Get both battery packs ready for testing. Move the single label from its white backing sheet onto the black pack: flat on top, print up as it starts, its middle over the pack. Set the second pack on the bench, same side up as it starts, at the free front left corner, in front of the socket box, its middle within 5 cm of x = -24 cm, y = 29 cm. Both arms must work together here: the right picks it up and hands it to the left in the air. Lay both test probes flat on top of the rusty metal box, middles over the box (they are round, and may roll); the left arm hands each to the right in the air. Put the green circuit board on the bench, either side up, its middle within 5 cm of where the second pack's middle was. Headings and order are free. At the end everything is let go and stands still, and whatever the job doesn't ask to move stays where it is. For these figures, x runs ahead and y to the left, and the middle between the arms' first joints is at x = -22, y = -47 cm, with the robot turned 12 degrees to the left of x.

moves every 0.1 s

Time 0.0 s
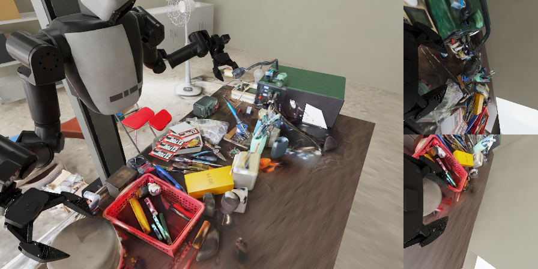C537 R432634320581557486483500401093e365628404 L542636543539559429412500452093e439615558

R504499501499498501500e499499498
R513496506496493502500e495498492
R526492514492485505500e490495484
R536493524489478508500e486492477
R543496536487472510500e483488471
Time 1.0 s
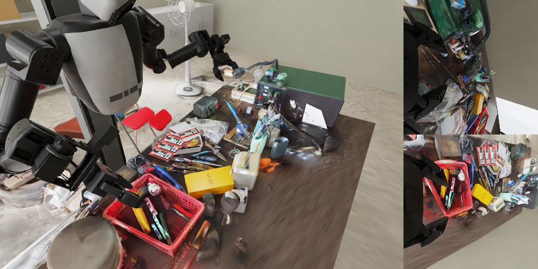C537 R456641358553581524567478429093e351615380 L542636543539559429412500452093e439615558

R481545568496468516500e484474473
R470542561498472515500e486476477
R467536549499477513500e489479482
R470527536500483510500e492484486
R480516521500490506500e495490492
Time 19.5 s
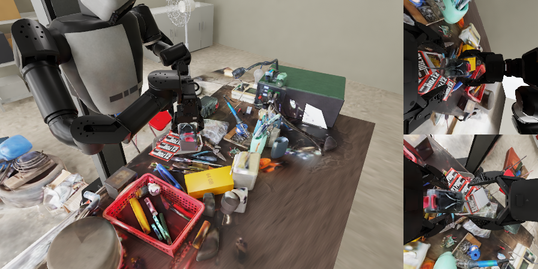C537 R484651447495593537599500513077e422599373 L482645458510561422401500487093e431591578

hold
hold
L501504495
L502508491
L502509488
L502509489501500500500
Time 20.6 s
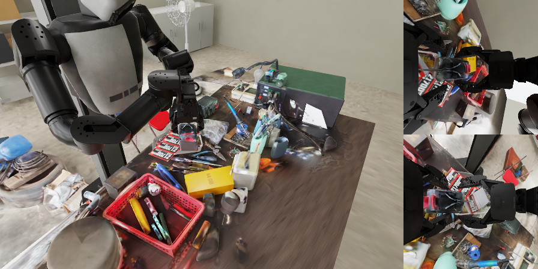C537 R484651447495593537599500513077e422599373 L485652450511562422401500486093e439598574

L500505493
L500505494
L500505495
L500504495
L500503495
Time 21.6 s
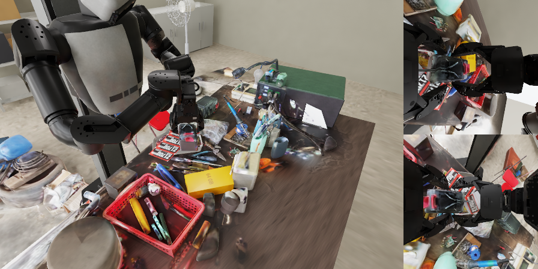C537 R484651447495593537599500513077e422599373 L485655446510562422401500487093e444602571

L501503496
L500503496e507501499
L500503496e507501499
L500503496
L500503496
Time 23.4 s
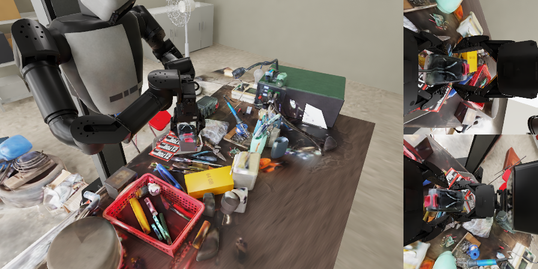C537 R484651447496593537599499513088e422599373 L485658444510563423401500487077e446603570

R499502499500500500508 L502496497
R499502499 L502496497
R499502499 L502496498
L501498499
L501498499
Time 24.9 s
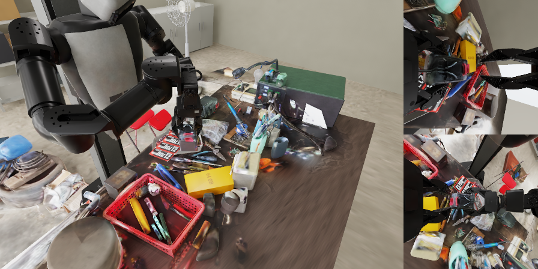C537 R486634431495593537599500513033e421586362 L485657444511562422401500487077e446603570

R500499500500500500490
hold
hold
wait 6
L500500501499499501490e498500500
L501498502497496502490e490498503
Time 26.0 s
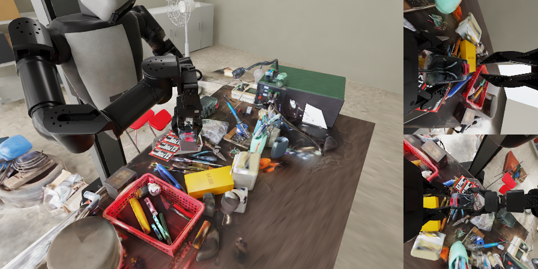C537 R486634431495593537599500513027e421586362 L485657444511561422401500486077e444603570

L503498506494492504490e478495505
L506498513492488506490e467490508
L512499525492483507490e459484510
L519500538492478507490e454476511
L524502552493475506490e451468511
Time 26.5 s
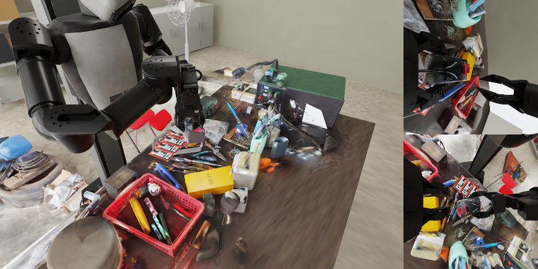C537 R486634431495593537599500513027e421586362 L492654454529550418410486460077e427595574

L527504568496473504490e450461509
L529503583499472502490e452455507
L527500593501472500490e456450504
L523496598504474498490e463449502
L517492594506478498490e470451499
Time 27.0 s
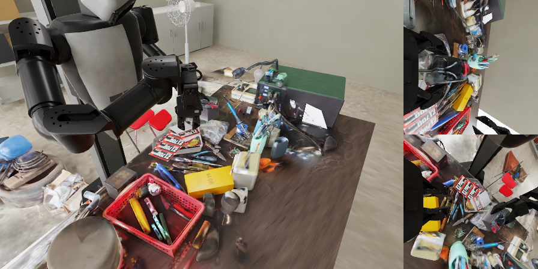C537 R486634431495593537599500513027e421586362 L506651496564548440438485423077e406574577

L512488583506482497490e477457497
L508488565506486496490e484466497
L503493541505492498490e491478498
L500498517502497500490e497490499
L500499505
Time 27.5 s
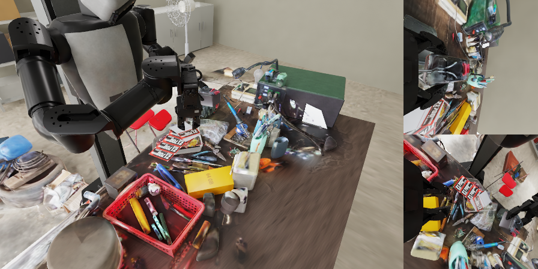C537 R486634431495593537599500513027e421586362 L509647518574549455452492413077e400561576

hold
hold
hold
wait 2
L504501504501499499490e500503500
L515503516502495498490e499510498
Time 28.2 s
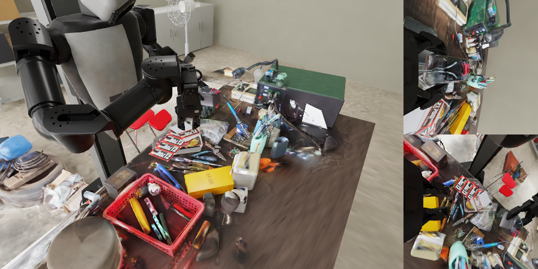C537 R486634431495593537599500513027e421586362 L511648520575549456453493412077e400563576

L531504532505489496490e499521496
L544505549507482495490e500532494
L552503563507477494490e502541491
L555501575507473493490e505548488
L553499585506469493490e509553484
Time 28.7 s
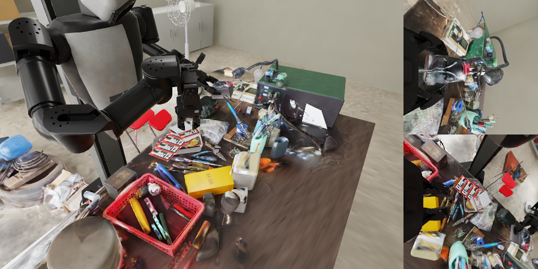C537 R486634431495593537599500513027e421586362 L533650550589545495490507401077e401581571

L545499590504467494490e514556480
L534501591501465496490e519556476
L521506586498464498490e523555473
L510511576496465499490e528551470
L500519562494466501490e531547469
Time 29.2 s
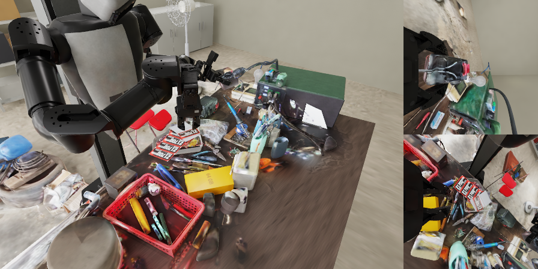C537 R486634431495593537599500513027e421586362 L544654590579543544545507411077e410605560

L493526547491469504490e533540469
L490529530489475505490e532534470
L490527518490479504490e529527472
L491525508491483504490e525520476
L494520501493489504490e520514482
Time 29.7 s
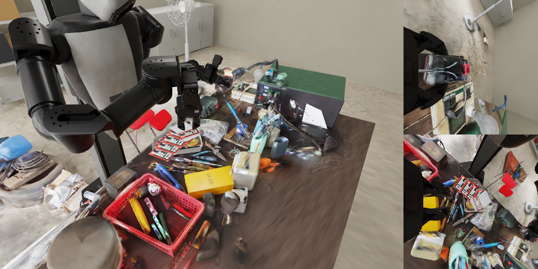C537 R486634431495593537599500513027e421586362 L538670605548559565580500440077e424621545

L497511499496494502490e513508490
L499503500498497501490e506503496
hold
L501498501
L501499501
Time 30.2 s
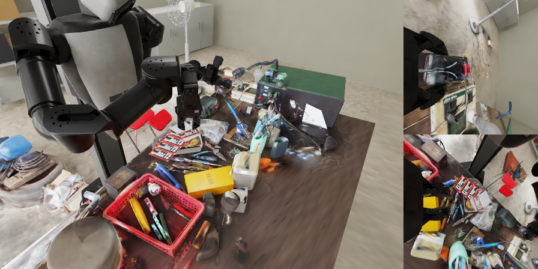C537 R486634431495593537599500513027e421586362 L537672604544562565583500444077e427623543

L501499501
L501498501
L501498501
L501499500
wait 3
L500502500
L501503500
L501505500
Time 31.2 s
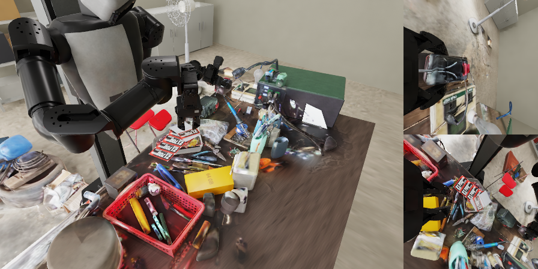C537 R486634431495593537599500513027e421586362 L537673605544562565583500444077e427623543

L501505499e496493513
L500505499e495491516
L498506501
L498507500
L499506500
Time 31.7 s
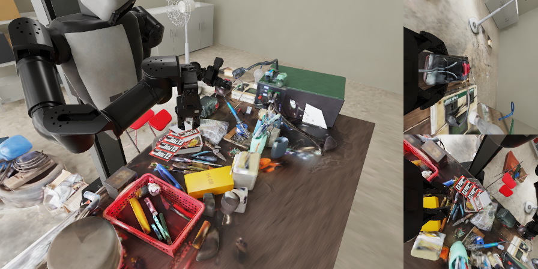C537 R486634431495593537599500513027e421586362 L538674605544562565583500444077e427621547

L500505500e498494510
L500506500e498492513
L499506500
L498507500
L498506500
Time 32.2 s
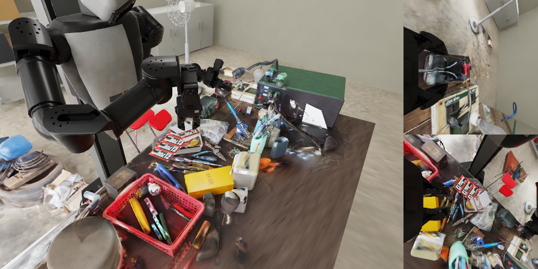C537 R486634431495593537599500513027e421586362 L538677604544562565583500444077e427619550

L499505501e499495508
L499506500e499494510
L498506501
L498508500
L497509500
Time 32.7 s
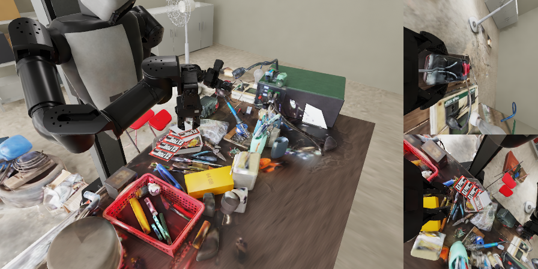C537 R486634431495593537599500513027e421586362 L539677605545561565583499444077e427618553

L496511499e500496506
L500500500500500500490
L500500500500500500490
hold
hold
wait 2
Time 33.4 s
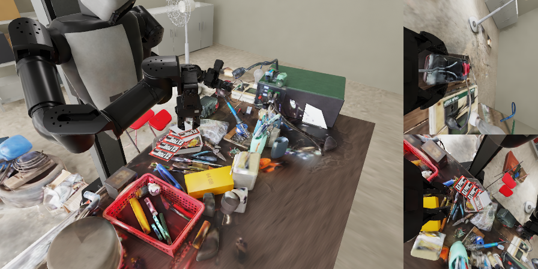C537 R486634431495593537599500513027e421586362 L539677605545561565583499444077e427617554

L499501500500500500517
L499501500500500500517
L499501500500500500515
L498504499499500501508
L498504499
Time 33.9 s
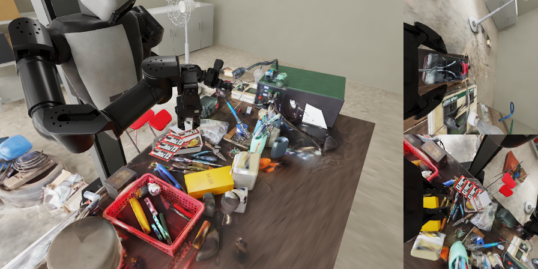C537 R486634431495593537599500513027e421586362 L539677605546560566583498444093e427617554

L498503499
L499502500
L499502500
L495493493
L491484486
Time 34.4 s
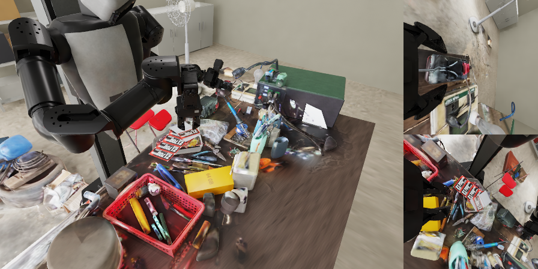C537 R486634431495593537599500513027e421586362 L538675603545561565583499444093e426616554

L487474482
L485468480
L487459480501500499478
L488452482501500499478e485483516
L493464489500501499460e491482519
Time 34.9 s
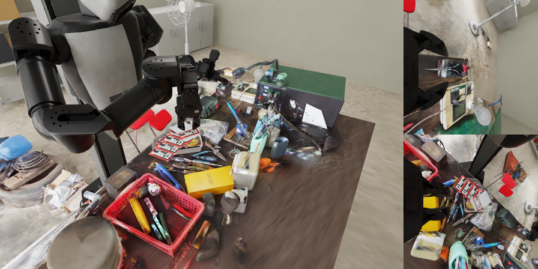C537 R486634431495593537599500513027e421586362 L531658594545561565583498445073e418612556

L498477496501501500460
L499490500501500500461
L501495500501501499476
L500499501500500500488
hold
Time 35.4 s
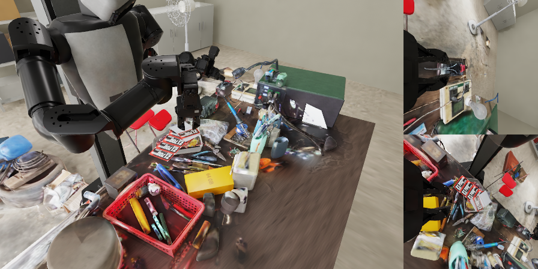C537 R486634431495593537599500513027e421586362 L531654593545561565583498444029e417610559

hold
hold
hold
L504504496499502501500e503499502
L515515484496507503500e512498508
L529529468491514506500e524495515
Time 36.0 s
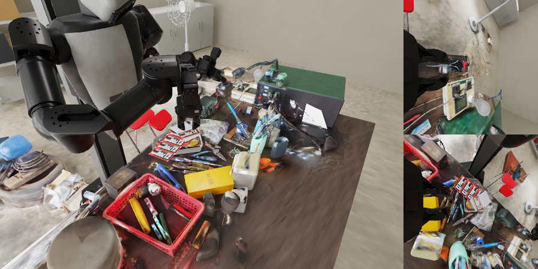C537 R486634431495593537599500513027e421586362 L535658589548565559579498438029e421609561

L537540454487520510500e535492520
L537543445485523512500e544488523
L533541441484524513500e549482524
L525535442483523514500e552478522
L518526448484520514500e553474518
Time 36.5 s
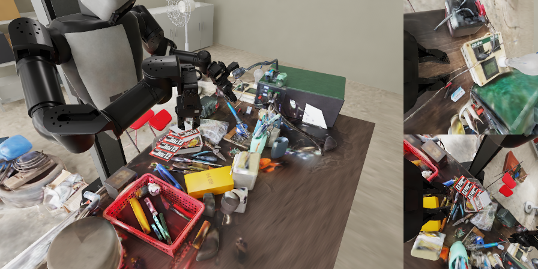C537 R486634431495593537599500513027e421586362 L550678558546588515549489414029e443601571

L513515457485517512500e550472514
L509505465487513511500e544472510
L506499476490509509500e537474506
L506495483492506506500e528479503
L503497492496503504500e517487501
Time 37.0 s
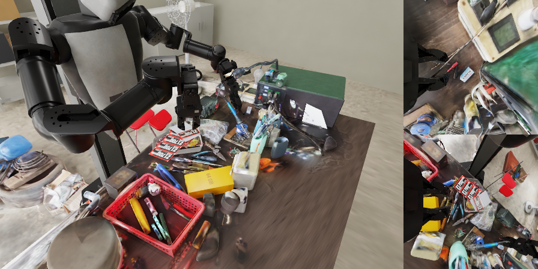C537 R486634431495593537599500513027e421586362 L554679543532594488536476410029e462589576

L501499498e507495500
hold
hold
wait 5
L500502500497495500500
L501504500495489500500
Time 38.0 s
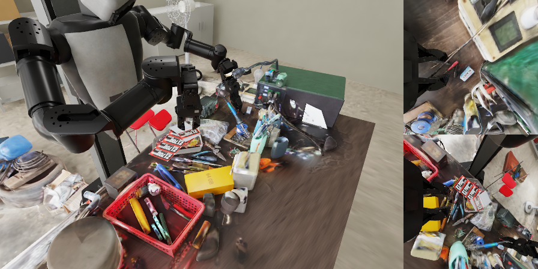C537 R486634431495593537599500513027e421586362 L554680542531594486540474412029e462589575

L501504501497490500500
L501502499498493500500
L501502498498494500500
L500504499498494500500
L500504499498496500500
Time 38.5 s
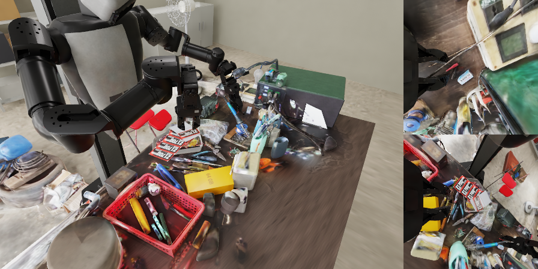C537 R486634431495593537599500513027e421586362 L555682543533594487550471418029e460593574

L500504499
L501504500
L500506501
L500500500
L500500500500500500500
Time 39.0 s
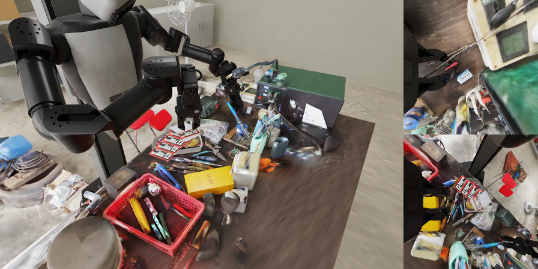C537 R486634431495593537599500513027e421586362 L556682542533593486551470419028e460593574

hold
hold
L499502501
L499503501
L499502501500500500472
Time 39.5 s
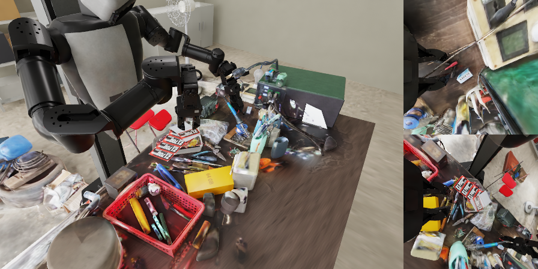C537 R486634431495593537599500513027e421586362 L556682542534593486550469419024e460593574

L499502501500500500472
L499502500500500500481
L498503502
L498503502
L498503502
L498503502
L498498502
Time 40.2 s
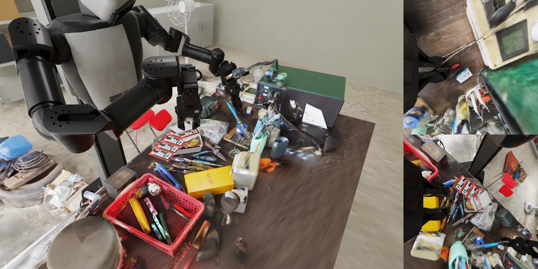C537 R486634431495593537599500513027e421586362 L556682542534593485550469419000e459593574

L498494502
L491489501501503501500
L484486500500506500500
L478485502500508500500
L475484504500510500500
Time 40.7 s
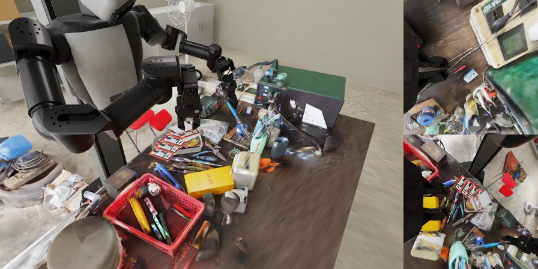C537 R486634431495593537599500513027e421586362 L548676542531593482542470415000e455591577

L486489503500506499500
L497495503
hold
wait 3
L502500501e500500500
L506500503501500498500e500500500
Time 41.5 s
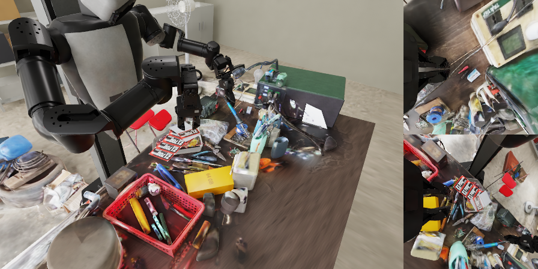C537 R486634431495593537599500513027e421586362 L547674543532593482539470413000e453589578

L512500506502501495500e501499500
L518499508502503492500e502498501
L522499511503504490500e503497501
L526497514504505489500e504497501
L529495513505507488500e505497501
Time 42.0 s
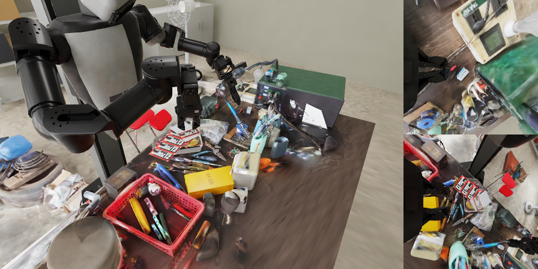C537 R486634431495593537599500513027e421586362 L557674548546587483527468409000e454588578

L530493513505508487500e506496501
L530491511505510487500e506496501
L527491511507513487500e506496501
L526490508507515487500e506496501
L522490505507516489500e506495501
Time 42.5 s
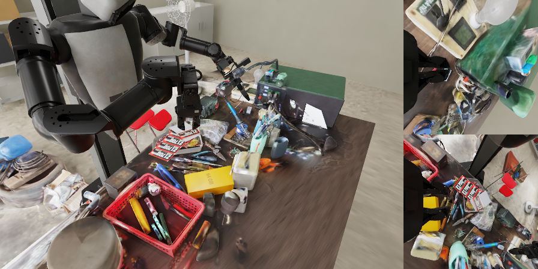C537 R486634431495593537599500513027e421586362 L572668553562575479498475403000e456586579

L516491504507517490500e506495501
L512492502507519492500e505495501
L506495502508520494500e506496500
L504496501508519495500e506496500
L499498500508519497500e506496500
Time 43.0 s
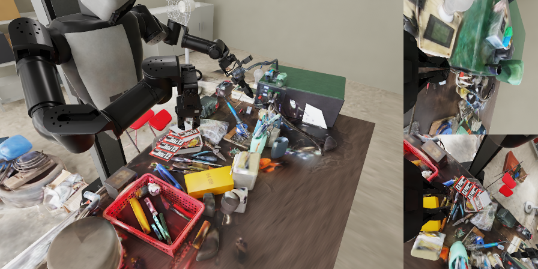C537 R486634431495593537599500513027e421586362 L576665553562571466461491409000e459584579

L494501501508518500500e506496500
L493502502508516501500e506496500
L492503503507515501500e505497500
L491503503506513502500e504497500
L491504504505510503500e503498500
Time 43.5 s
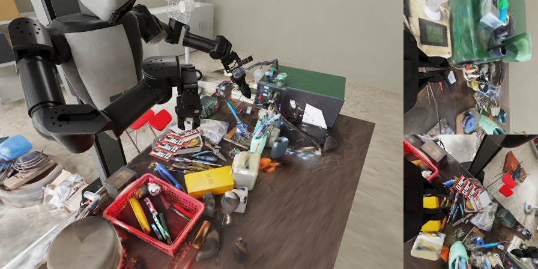C537 R486634431495593537599500513027e421586362 L572666554550577460437500422000e461583579

L494503502504507502500e503498500
L498501502502504501500e502499500
Le501499500
hold
hold
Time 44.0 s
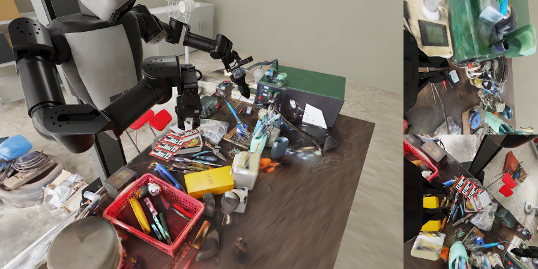C537 R486634431495593537599500513027e421586362 L570667555546579459433501426000e462582579

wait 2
L497504497501505500514
L493509494501510500509
L491512495501511501508
L491512497501510502510
L493509497501510501509
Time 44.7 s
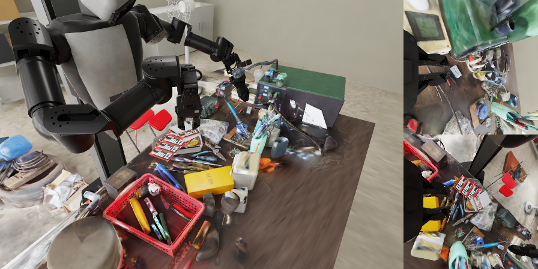C537 R486634431495593537599500513027e421586362 L567671552538579453421501438013e465582578

L494509497501509501506
L494508498501507501500
L495507498501507501509
L496507498501507501509
L496506498501506500507
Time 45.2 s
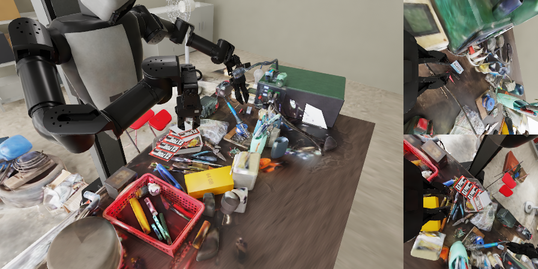C537 R486634431495593537599500513027e421586362 L565674551531580449414501450024e468581577

L496505498501505500500
L496505499501505501500
L497504499501504501500
L498503499501503500500
L498503498500503500509
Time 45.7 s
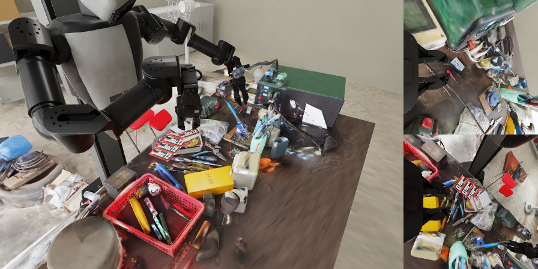C537 R486634431495593537599500513027e421586362 L563676550527581448410501456025e470582576

L498504498500504500509
L498504499501504500507
L497504499501504501500
L497503499500504501500
L498503499500504500500
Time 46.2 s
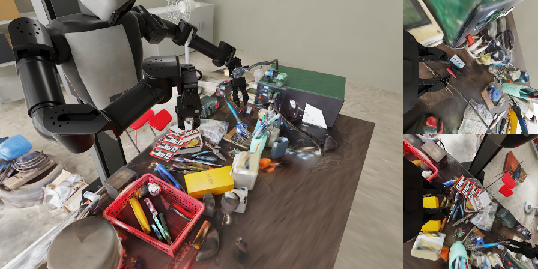C537 R486634431495593537599500513027e421586362 L561678549522582446407501463034e472583574

L498504499501503500500
L498504498501503500500
L498504498500504500500
L499502499
hold
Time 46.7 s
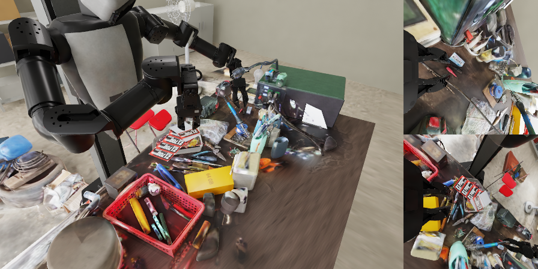C537 R486634431495593537599500513027e421586362 L561679548519582446405501468034e473584573

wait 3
L499502499
L498503498
L499504497500500501500
L499504497
L499504498
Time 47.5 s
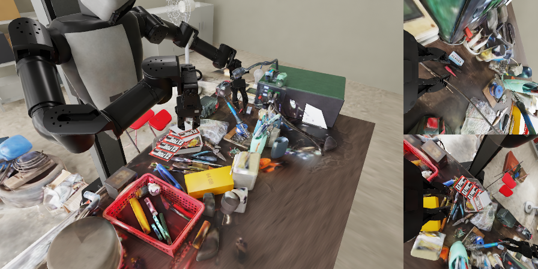C537 R486634431495593537599500513027e421586362 L560680547518582445405500469034e474585573

L499505499
L500505500
L500504500
L500504500
L500504500
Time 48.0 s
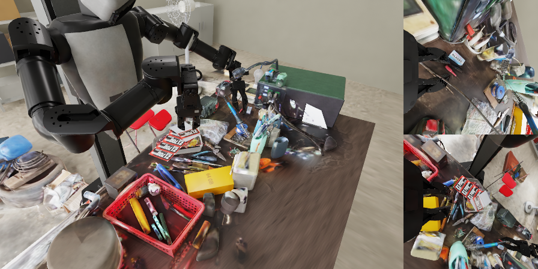C537 R486634431495593537599500513027e421586362 L560683547518582446405500468034e474586572

L500505500
L500504500
L500500500
L500500500
hold
